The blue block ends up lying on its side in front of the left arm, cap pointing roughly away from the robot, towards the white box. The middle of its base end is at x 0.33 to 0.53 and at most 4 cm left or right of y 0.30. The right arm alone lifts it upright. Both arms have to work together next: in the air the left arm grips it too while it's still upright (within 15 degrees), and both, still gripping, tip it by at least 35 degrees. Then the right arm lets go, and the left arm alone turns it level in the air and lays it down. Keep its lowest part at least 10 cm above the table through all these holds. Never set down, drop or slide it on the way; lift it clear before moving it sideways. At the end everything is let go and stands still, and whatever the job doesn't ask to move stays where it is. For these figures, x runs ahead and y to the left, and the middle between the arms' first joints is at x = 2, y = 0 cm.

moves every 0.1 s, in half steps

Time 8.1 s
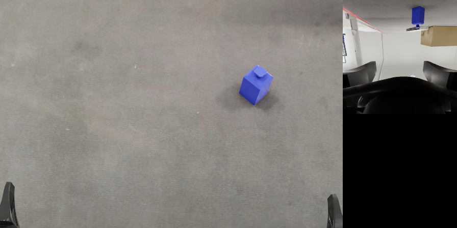C562 R573656300492519598400497493086 L424657302500506600400500500086

R496500508490498499500 L504498506496502500500
R493500516478496497500 L511494511492506500500
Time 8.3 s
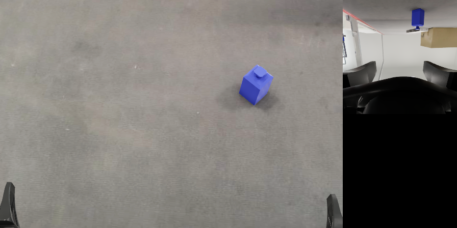C562 R572658300492523597400497493086 L424658302500508600400499500086

R490494531468494494500 L523486525488512501500
R486476539466492494500 L532468534490518499500
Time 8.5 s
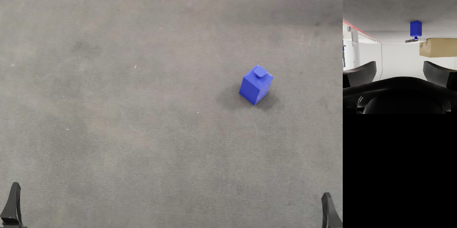C562 R572661302491535593400496491086 L426660303504515599400499504086

R479466555465490492500 L549448545498522498500
R476468567463488488500 L559438551504526498500
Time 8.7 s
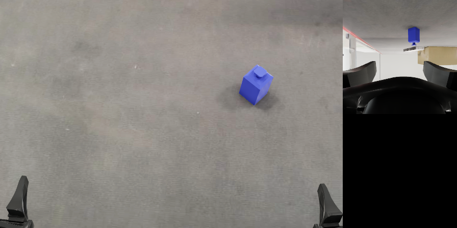C562 R570661306489547588401497489086 L430658307511518598401498511086

R469468584463484486500 L575434556508530496500
R465468594465482484500 L585428557512534495500
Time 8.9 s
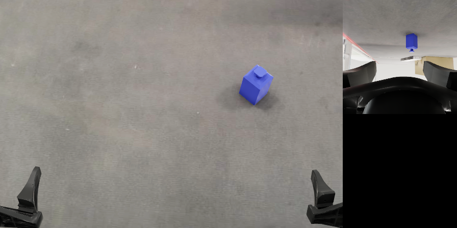C562 R567661312488558581401500485086 L436656311520519596402498521086

R458470609467478486500 L595426553516534493500
R453470619469476488500 L601426548520534491500
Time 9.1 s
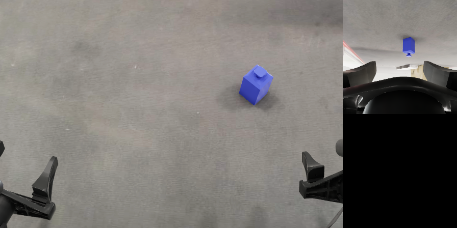C562 R564661321486568572402501480086 L444652314530518594405499530086

R445472629473472487500 L606426540521534489500
R442474636477470487500 L610426534523534487500
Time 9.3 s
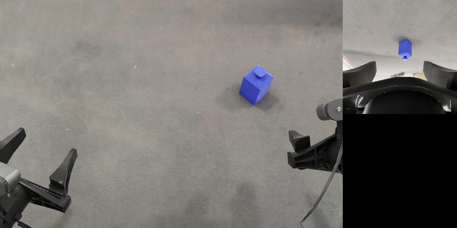C562 R561662328484574565403501474086 L451650317537515592407499537086

R440474638481464489500 L612424524523534485500
R438474636486462493500 L613424518523534483500
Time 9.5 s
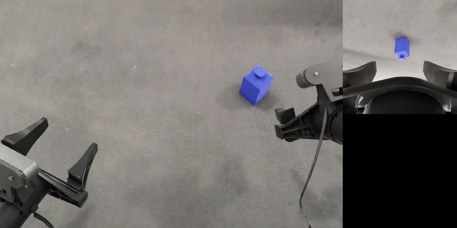C562 R555664343480581556407503463086 L462647319548511587412499548086

R437476628490456497500 L609426508523532483500
R441474622492454500500 L602426502523532483500
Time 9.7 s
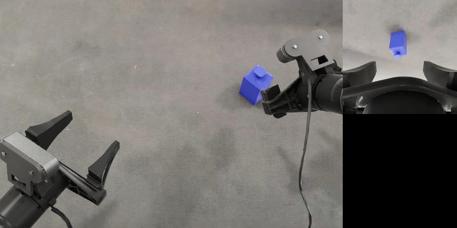C562 R550667355476584548412502452086 L471645320556507582417499556086

R448474601496454504500 L588430497521526483500
R455470583500456506500 L576432494517522481500
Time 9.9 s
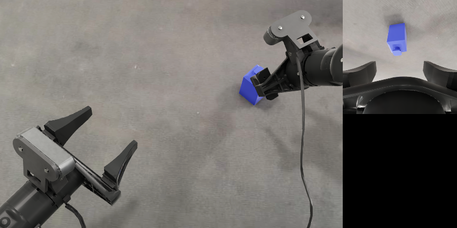C562 R546671364470586542418500442086 L479642320563504578422499563086

R465462554502464508500 L558438493515516483500
R472450534505470510500 L544442494513512483500
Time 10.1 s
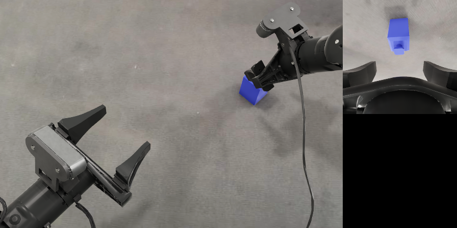C562 R544674370466586537424498435086 L484641319566502575425499566086

R478438509507480510500 L526448497511508485500
R484428497508488508500 L512450497509504485500
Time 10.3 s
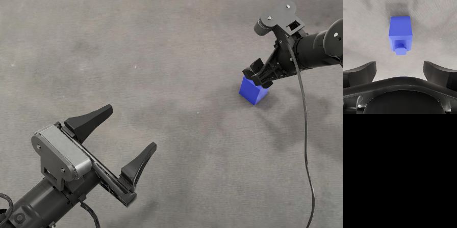C562 R543676372464587535426497432086 L486641319568501574426499568086

R487422489510492507500 L506452498509502487500
R487420489510494507500 L504452500509500487500
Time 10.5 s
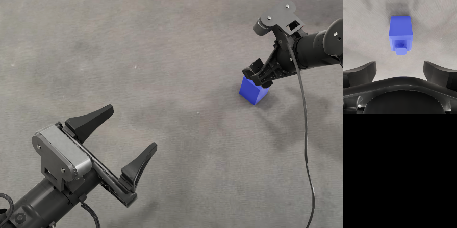C562 R543676372464587535427497432086 L486641319568500574426499568086

R487422487508494508500 L504454500509500487500
R487422487508494508500 L502452500509500489500
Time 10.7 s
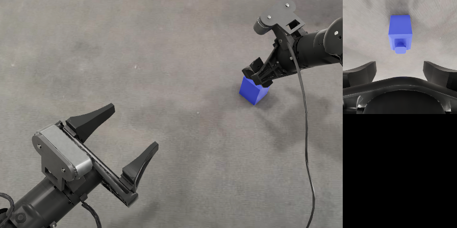C562 R542674372463586535427497431086 L486639319568499573427500568086

R489428489508496508500 L500462500508500492500
R493446490508496506500 L498474500506500494500
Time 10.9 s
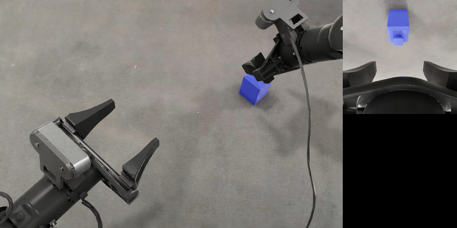C562 R541668371461585537428497431086 L487636319568496573427500568086

R498470494 L498486498
R500490498 L498492500
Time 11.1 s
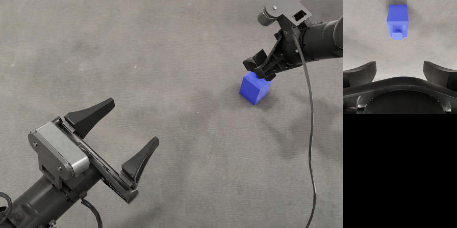C562 R541666371460584538429498430086 L487635319568495573427500568086

L498496500
hold
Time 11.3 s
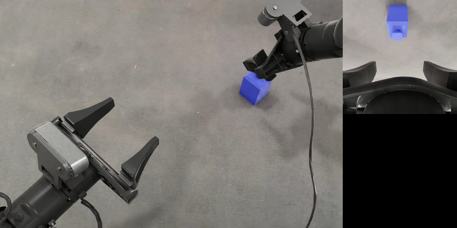C562 R541666370460584538429498430086 L487635319568494573427500568086

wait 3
R502534502
R504566504498502500500
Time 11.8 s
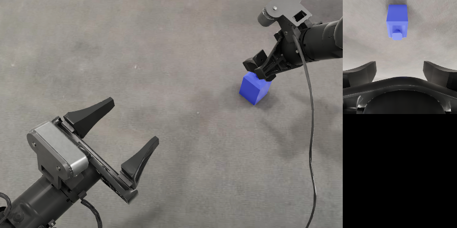C562 R541667370460583538429498429086 L487635319568494573427500568086

R506598504
R508620506
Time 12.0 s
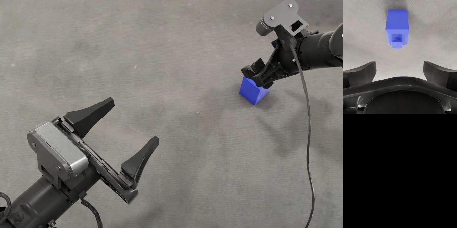C562 R541674371459583537429497430086 L487635319568494573427500568086

R508618504
R506606504
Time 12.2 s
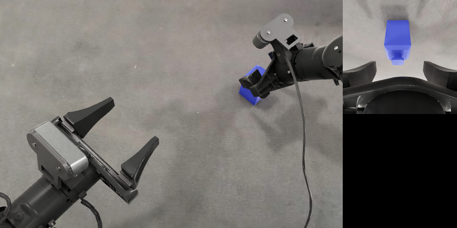C562 R541684371459583537429497430086 L487635319568494573427500568086

R504582502
R502564498
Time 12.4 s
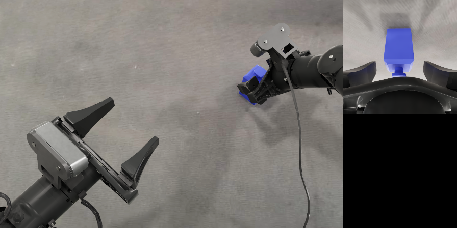C562 R542689372460583538428497430086 L487635319568494573427500568086

R502542496
R502526492
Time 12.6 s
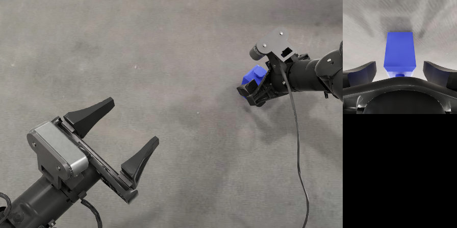C562 R542691372460583539428498431086 L487635319568494573427500568086

R499518490
R499516490494500498500
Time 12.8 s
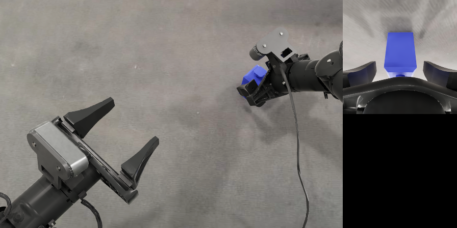C562 R542691372460583539428498431086 L487635319568494573427500568086

R499516490494500498500
R499514488494500498500
